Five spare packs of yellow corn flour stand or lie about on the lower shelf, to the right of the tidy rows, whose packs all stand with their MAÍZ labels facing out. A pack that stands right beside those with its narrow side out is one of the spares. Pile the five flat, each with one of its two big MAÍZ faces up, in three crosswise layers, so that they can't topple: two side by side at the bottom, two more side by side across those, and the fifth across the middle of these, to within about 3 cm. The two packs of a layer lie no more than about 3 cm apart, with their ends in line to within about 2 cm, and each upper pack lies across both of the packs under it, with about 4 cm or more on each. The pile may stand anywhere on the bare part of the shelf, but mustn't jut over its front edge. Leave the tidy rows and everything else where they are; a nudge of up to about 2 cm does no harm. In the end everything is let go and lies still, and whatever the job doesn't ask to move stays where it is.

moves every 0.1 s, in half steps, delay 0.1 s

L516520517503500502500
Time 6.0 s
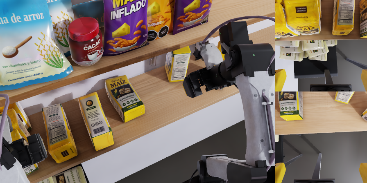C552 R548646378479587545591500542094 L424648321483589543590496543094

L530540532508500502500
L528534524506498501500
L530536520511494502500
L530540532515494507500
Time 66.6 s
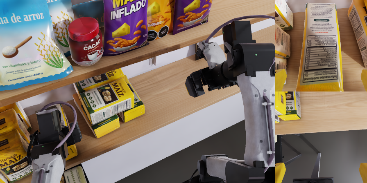C552 R549645378481587545592499540094 L431692362476572565593498536094

hold
hold
hold
hold
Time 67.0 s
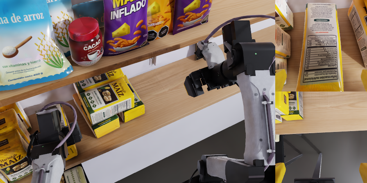C552 R548646378479587545591501541094 L431692362476572565593498536094

L494510510
L488520521
L486532527
L483538527
L483540527
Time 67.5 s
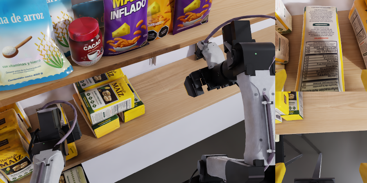C552 R548645378479587545591501541094 L429694367475571566593499536094

L485542528
L488540528
L490538529
L490530524
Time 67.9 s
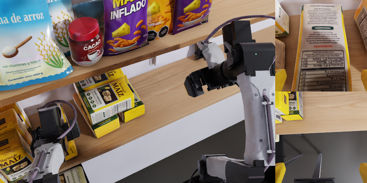C552 R548645378479587545591501541094 L427701372475572565593500537094

L491522523
L494506517
L497496512
L498488511504500498460
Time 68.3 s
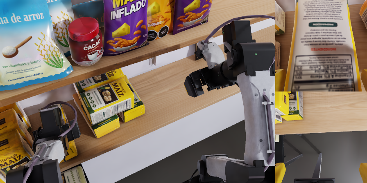C552 R548645378479587545591501541094 L426706374475573563593500537094

L498488511504500498460
L497488510504500498460
L497488510504500498460
L497488510504500498460
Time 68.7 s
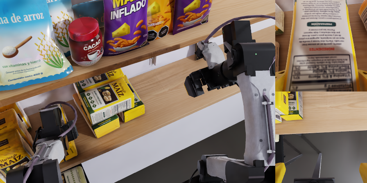C552 R549645378479587545591500541094 L426707374475573563593500536075

L495488511504500498460
L495488511
L497470510
L497452510
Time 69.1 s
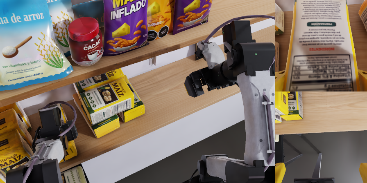C552 R549645378479587545591500541094 L426706374476574563593500536074

L497426510
L497400512510500503490
L498404515516500505490
L495410523522500506490
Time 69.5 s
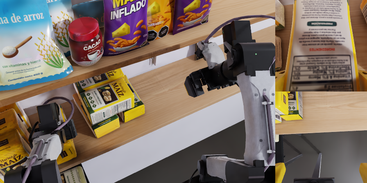C552 R549645378479587545591500541094 L426705372478580556593500536074

L494414529526500507490
L493414531526500507490
L493414531525500508490
L493414531525500508490
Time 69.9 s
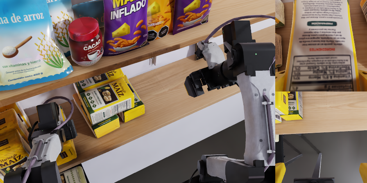C552 R549645378479587545591500541094 L426705371479581555593500536074

L493416531525500508490
L494424529525500508490
L495442523519500507490
L497470512510500503490
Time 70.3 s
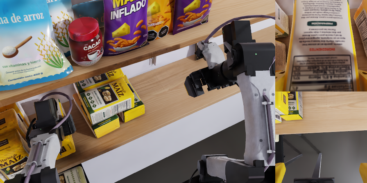C552 R549645378479587545591500541094 L426696374477575562593499536074

hold
L501510498
L501510498
L499510497
L513492478501496494490
L528474461506494487490
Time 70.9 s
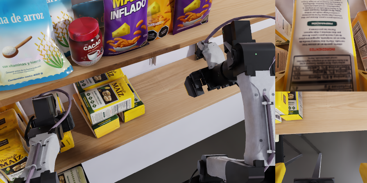C552 R549645378479587545591500541094 L425693375477573564593498536074

L535458453516490474490
L539452458525490466490
L542466465527490456490
L541490464521492450490
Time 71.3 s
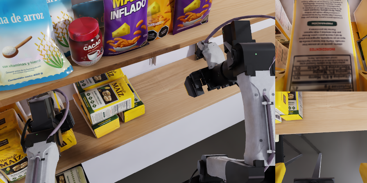C552 R549645378479587545591500541094 L428682371478566572591487540074

L538504469517494445490
L533502473517494445490
L532494477520494444490
L535484481524496445490
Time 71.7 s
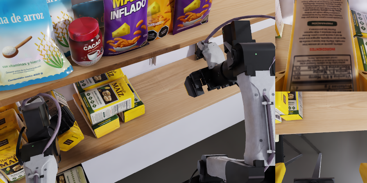C552 R549645378479587545591500541094 L432676367487560579583463542074

L537478490526500446490
L537478492527502444490
L540478496527506444490
L544480496525510443490
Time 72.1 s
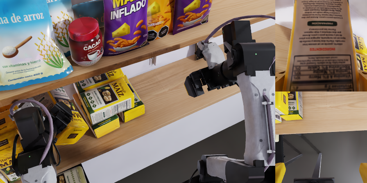C552 R549645378479587545591500541094 L433668366494547588570439537074

L549480504524514442490
L553480509522518441490
L560486520517522440490
L568496527515526441490
